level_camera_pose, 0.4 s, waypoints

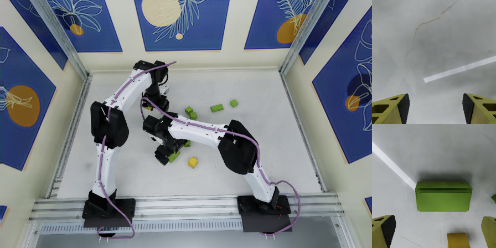R -69 798 324, 0 100 0, 65 0 76, 82. L -142 742 512, 0 100 -2, 95 -1 -33, 50. Camera 851, -1 86 51, 100 1 0
R483699331500600500565500576082 L464685378500600498595499467050

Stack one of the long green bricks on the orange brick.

R483705332500600501565499576082 L464685378500600499599500484050
